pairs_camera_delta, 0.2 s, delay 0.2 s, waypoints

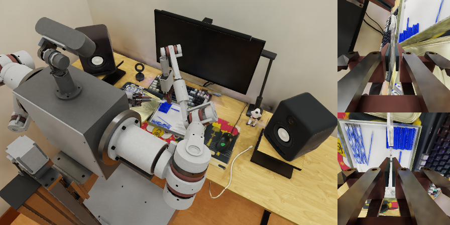R 4 -66 1307, 9 66 75, 36 -72 59, 4. L -117 -77 1345, 86 -7 51, -11 94 31, 8. Camera 1081, 0 -63 -78

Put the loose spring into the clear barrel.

R: position x=+0 y=+2 z=+3 rotation rx=+0.3 ry=+0.2 rz=+0.1 grip=-2 | L: position x=+2 y=-2 z=-2 rotation rx=-0.1 ry=+0.5 rz=-0.3 grip=-8
